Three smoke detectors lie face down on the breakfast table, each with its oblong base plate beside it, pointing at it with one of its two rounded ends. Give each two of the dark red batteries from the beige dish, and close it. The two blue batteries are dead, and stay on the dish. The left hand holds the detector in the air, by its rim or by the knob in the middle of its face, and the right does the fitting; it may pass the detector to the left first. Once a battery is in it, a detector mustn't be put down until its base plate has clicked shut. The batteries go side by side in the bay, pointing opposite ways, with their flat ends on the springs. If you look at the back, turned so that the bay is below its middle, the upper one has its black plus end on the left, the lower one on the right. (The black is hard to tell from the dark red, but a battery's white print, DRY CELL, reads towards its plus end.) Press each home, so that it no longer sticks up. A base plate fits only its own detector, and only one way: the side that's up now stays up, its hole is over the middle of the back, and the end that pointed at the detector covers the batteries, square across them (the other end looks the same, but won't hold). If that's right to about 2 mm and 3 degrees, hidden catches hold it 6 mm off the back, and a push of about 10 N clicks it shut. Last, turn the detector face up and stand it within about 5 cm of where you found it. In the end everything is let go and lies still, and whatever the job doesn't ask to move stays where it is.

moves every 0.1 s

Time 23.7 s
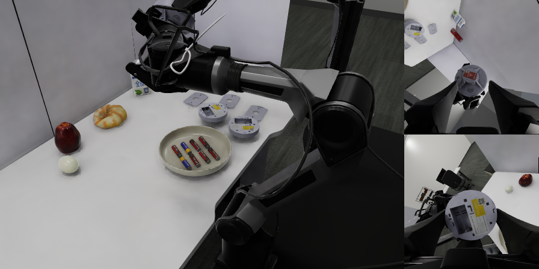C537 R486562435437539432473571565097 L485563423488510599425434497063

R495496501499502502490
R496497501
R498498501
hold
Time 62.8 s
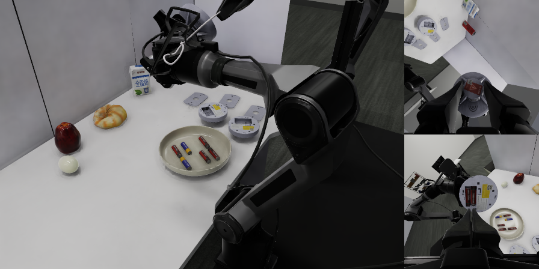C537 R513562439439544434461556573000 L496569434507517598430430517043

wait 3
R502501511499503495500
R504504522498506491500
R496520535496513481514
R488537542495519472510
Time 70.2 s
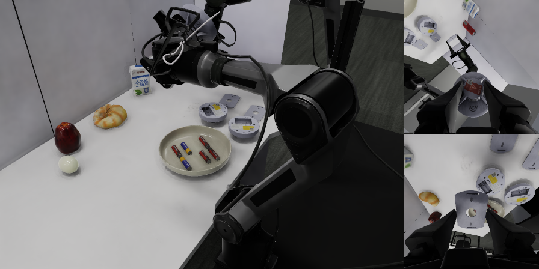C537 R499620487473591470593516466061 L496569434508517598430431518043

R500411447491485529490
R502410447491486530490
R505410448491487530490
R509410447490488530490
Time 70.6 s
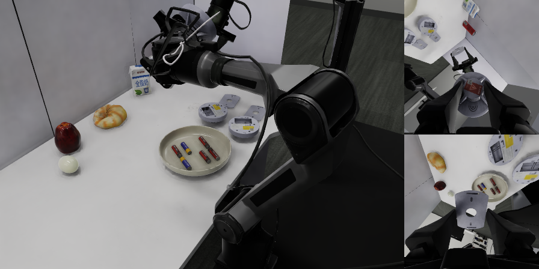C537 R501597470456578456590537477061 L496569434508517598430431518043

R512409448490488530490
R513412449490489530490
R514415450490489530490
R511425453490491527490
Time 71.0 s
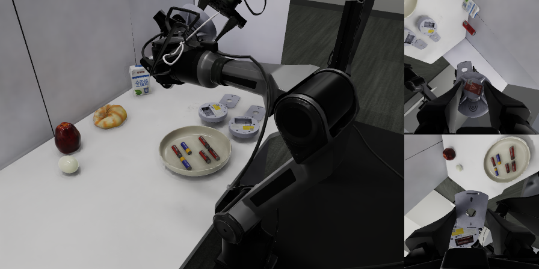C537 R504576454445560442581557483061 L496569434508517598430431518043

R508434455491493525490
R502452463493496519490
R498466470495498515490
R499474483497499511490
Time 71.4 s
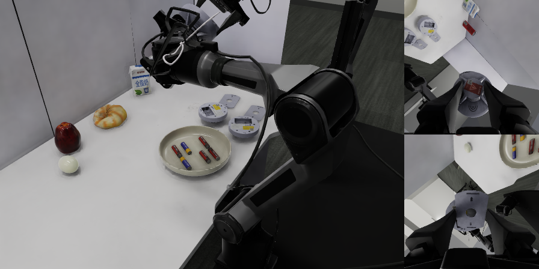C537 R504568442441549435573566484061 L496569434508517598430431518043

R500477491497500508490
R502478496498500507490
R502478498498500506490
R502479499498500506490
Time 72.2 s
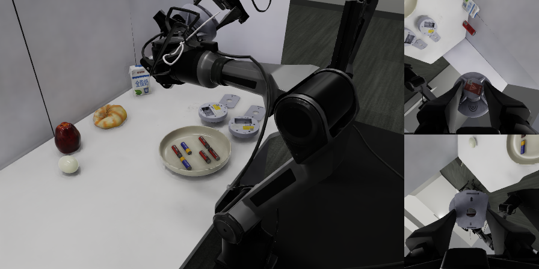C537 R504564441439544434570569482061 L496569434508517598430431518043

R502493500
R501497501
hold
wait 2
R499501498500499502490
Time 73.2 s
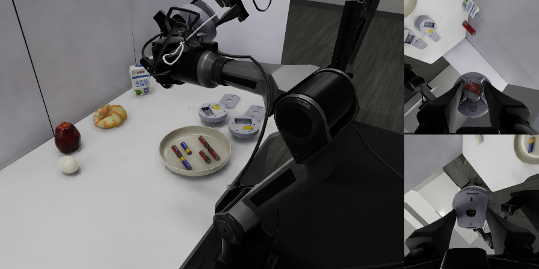C537 R504561440437541433566574483061 L496569434508517598430431518043

R497507497
R497508497
R497509497
R497509498
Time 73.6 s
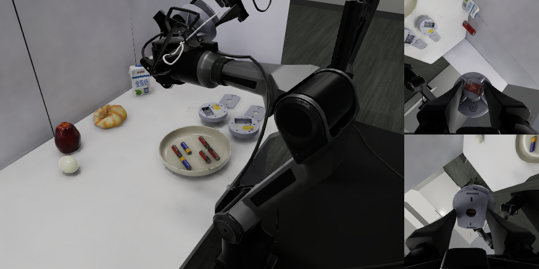C537 R503561439437540433565574483061 L496569434508517598430431518043

R497509499
R497509499
R497509499
R497509499
R498507499
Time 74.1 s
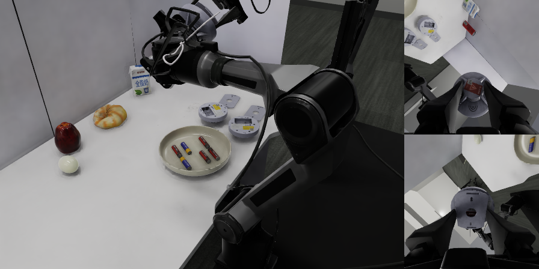C537 R503563439438541433566573483061 L496569434507517598430431517043

R499503500
hold
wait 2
R499502499
R497504499
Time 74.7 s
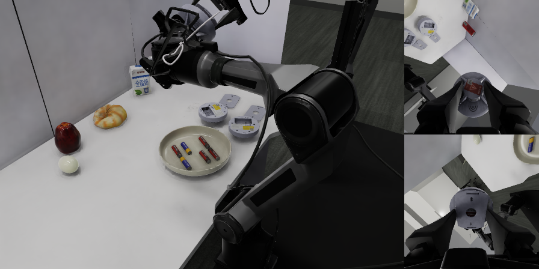C537 R503563439438541433567573483061 L495569433507517598430431517043

R496506499
R495508498
R494509498
R493510497 L502499500
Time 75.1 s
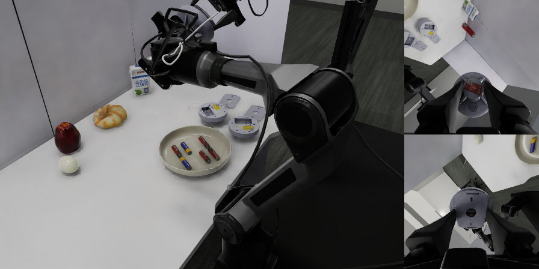C537 R502564439437540433566573483061 L494570433506518598430430517043

R495509498 L503498500
R496509498 L504498500
R498509498 L505498500
R498509498 L505498500
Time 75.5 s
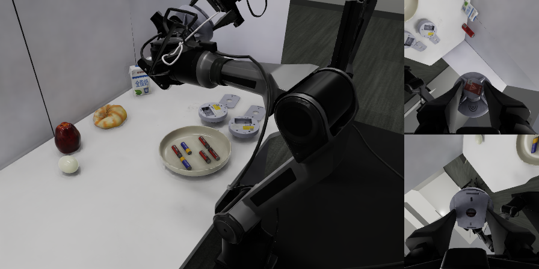C537 R501564439437540433565574483061 L494570433505518598430430516043

R498509498 L504499500
R498509498 L504499500
R498508498 L504499500
R498507498 L504498500
R498506498 L503498501
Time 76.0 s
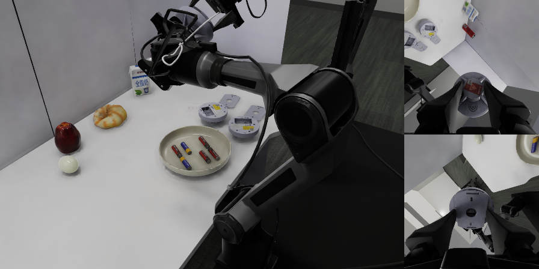C537 R501565438437540433566573483061 L494570433505519598430431517043

R499505499 L503497501
R499504501 L502497500
R500503501 L502497500
R500502501 L502497500
R500502501 L502497500
R500502501 L502497500
R500502501 L502498500
R499502501 L502498500
R500502501 L502498500
R500502501 L502498500
R500502501 L502498500
R500502501 L502498500
R500502501 L501498500
R500502501 L501498500
R500502501 L501498500
R500502501
R500502501
R500502501
R500502501
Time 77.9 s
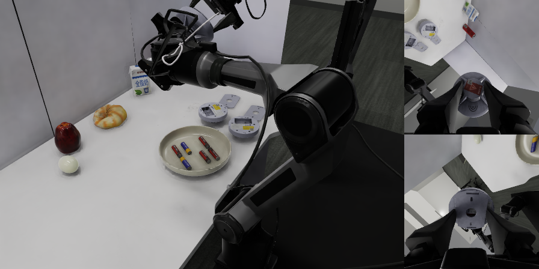C537 R501565438438540433566573483061 L494571433506519598430430517043

R503497501500500500516
R507492501500500500516
R510490505500500500511
R513489507 L499499500
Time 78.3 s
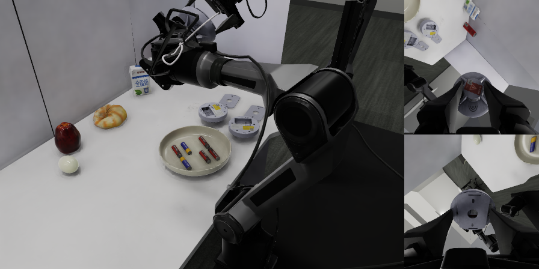C537 R501565439438541433567572482075 L496570433508519598431430519043

R520489515502498500500 L497499500
R526489522504498500500 L495501500
R534511524514495498505 L492510505496498508490
R540529522523491498505 L487522511491498515490
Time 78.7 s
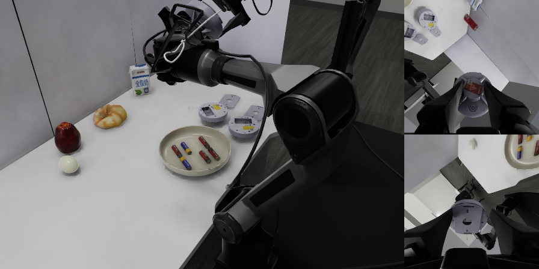C537 R506568444440547435569572489078 L500568434514517598432430522043

R541551517531487497506 L478535521486499526490
R541569513536483494500 L470543529482499534490
R543580509540478493506 L462549537482500543490
R548586502542471491505 L458549544484502547490
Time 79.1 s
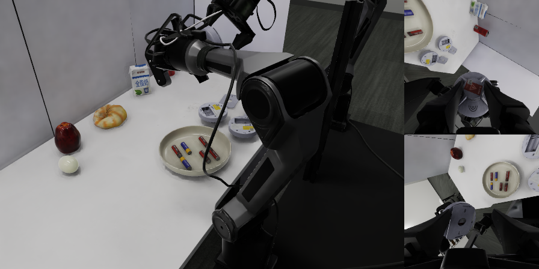C537 R512588456443570456569569521086 L501586442519544588463420547043

R556587498543464490506 L456548550487504549490
R563586494543459489500 L454545556490505550490
R571582488539453487506 L450543561494504550490
R573578488536451486505 L448538565499504550490
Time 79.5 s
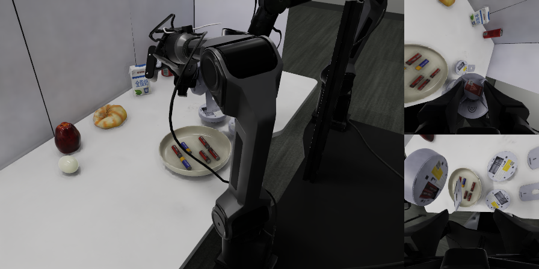C537 R530618456468592477556538574094 L494605457508564576513424563042

R557568507532458490507 L456539557499510549490
R538556521530463496505 L460560543491516552490
R519547519522470500500 L461561538490519553490
R507542516516476501500 L462551537493522553490
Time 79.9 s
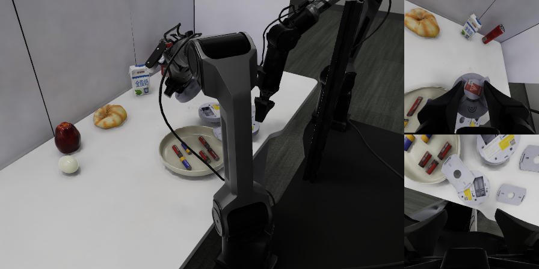C537 R547642462485599498521505598099 L487623472491571570557446562042

R494530510508485503500 L465540537497523551490
R487521505503492504500 L469533537499524549490
R486508502500497505500 L475533532501522543490
R488498501499500505500 L480533528502521538490
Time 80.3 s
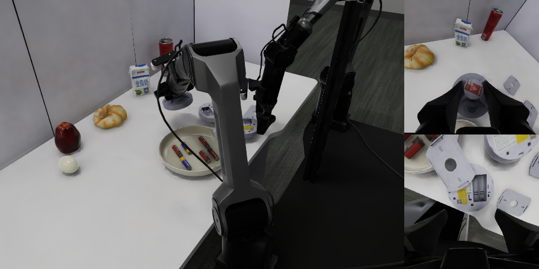C537 R547651463486599502509499600099 L480636482480569570587480545042

R490492502499501505500 L484530519503515527490
R491491502499502504500 L487526512504510520490
R491491502499502504500 L489513507504506514490
R491491502499502504500 L489505504504503510490
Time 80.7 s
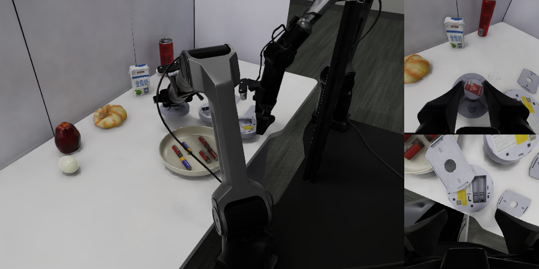C537 R546651464486599502510499600099 L479644486478566572594494535042

R492491501499501504500 L490501502504502508490
R493492500499501504500 L490500501504501507490
R494493499 L490501501503501507490
R496496499 L490501500503502507490
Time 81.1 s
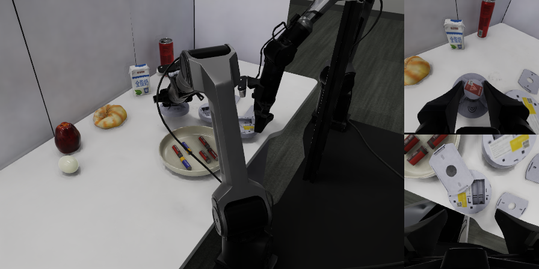C537 R545650464483599501510500599099 L479644486477565573594495534042

R498498499 L491501500503501506490
L492500500503500504490
L494498501
L496498501
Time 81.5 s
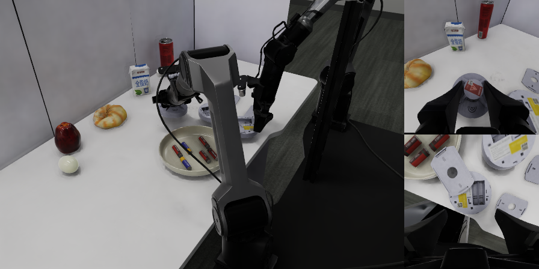C537 R544649464482598501510500599099 L478645486475562574594498533042

L498499500
hold
hold
hold
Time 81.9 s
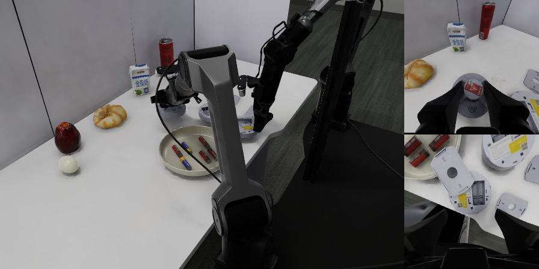C537 R544649464482598501510501599099 L476645486475562574594498533042

hold
R493494499499497505500 L501487499500499497490
R486489499498495511500 L502474497500497494490
R477488498497490519495 L504463487501489483490
R472491497497487524495 L505453479502482473490
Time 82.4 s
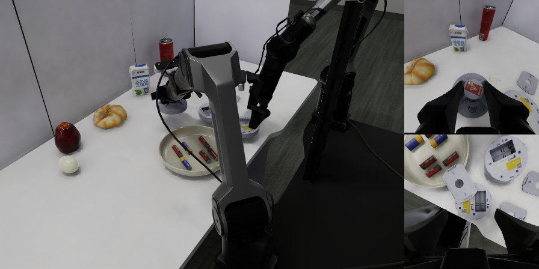C537 R539646463468595496504505600096 L478638484477564573592490538042

R470494494497484528491 L508454471504475463490
R470494490497482529493 L512461464504472457490
R472496488497481528490 L515464460505473455490
R473498487498480527493 L518463459506474453490
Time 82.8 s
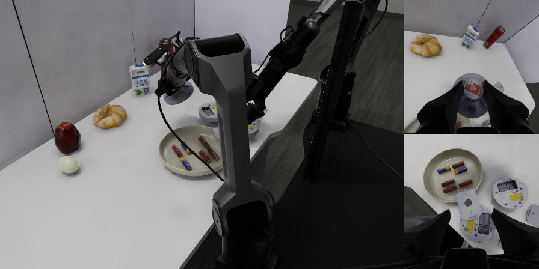C537 R528644460441579483483508598084 L481623474483568571564453560042

R479500489499481524491 L520452458510476453490
R484500491500482522493 L522443457512477452490
R490500494500485519500 L522436455515479452490
R494500496500488516500 L522432453517480452490
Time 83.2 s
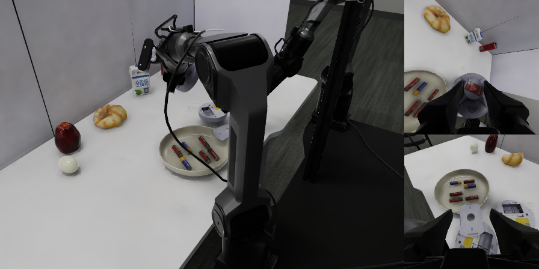C537 R522643457427562470464503593076 L486604460494561579515422561042

R498504497500492511500 L522435452518482452490
R501508499500495507500 L523438453519483452490
R502509500500498503500 L523445456519486453490
R503507501 L523449460520488454490
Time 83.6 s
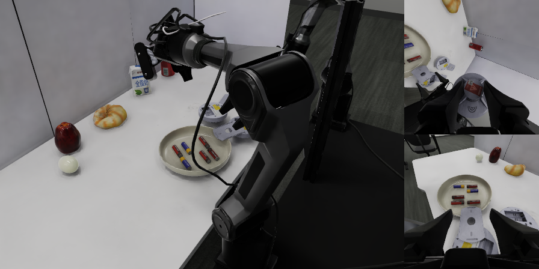C537 R522643456424554464458500591076 L491583444500543590462416540042

R503506502 L520457467518492459490
R503506502 L518463473517494464490
R503507503 L516472480514497471490
R503507503 L515478485511499477490
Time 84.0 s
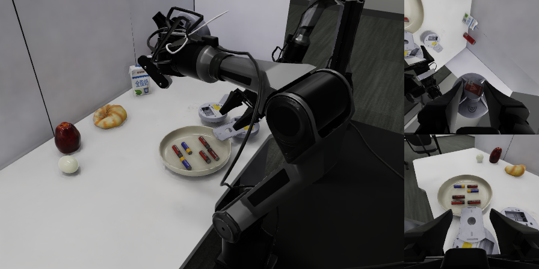C537 R522644456424554464457500590076 L493573435499526597432429518042

R502505502 L513485492507502485490
R501503502 L511491497504503491490
L510494499503504494490
L510495500502504496490
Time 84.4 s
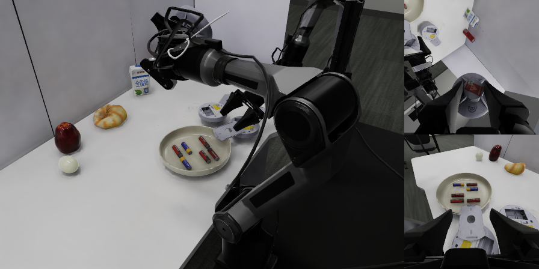C537 R522644456424555465458500591076 L493571434500522597427434515042

L510495500502504496490
L510495500502504497490
L508496500502503497490
L505497500
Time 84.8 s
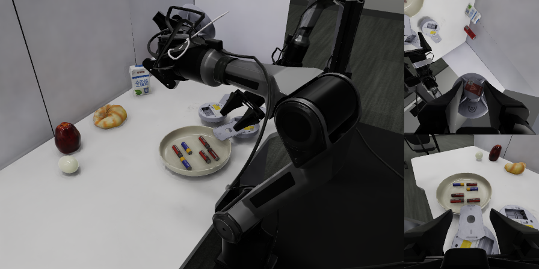C537 R522645456424555465458500591076 L495570434503521598426435516042

L503499500
hold
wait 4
R497509498501499499500
R493518495501498498500
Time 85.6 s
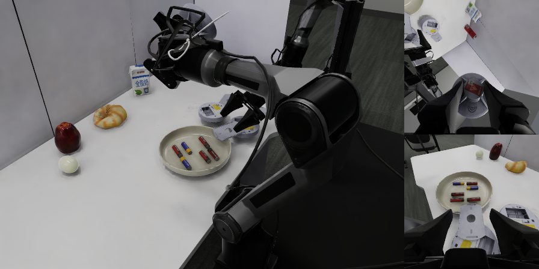C537 R522647456425557465458500591076 L496570434503520598425436516042

R493519496
R493514497
R494507498
R495504498
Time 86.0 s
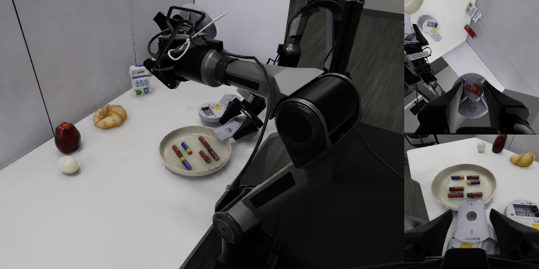C537 R522653455427558464457501590076 L496570434503520598425436516042

R495500498
R496498498
R496498498
R496498498
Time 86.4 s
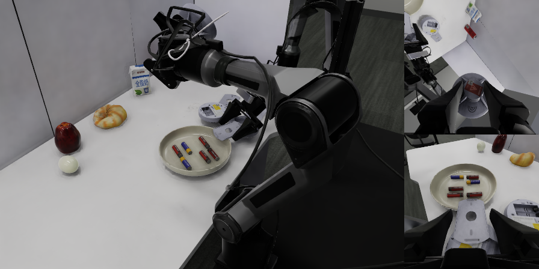C537 R522653456426558464457501590076 L496570434503520598425436516042

R496497498
R496497498
R497498499
R499499499
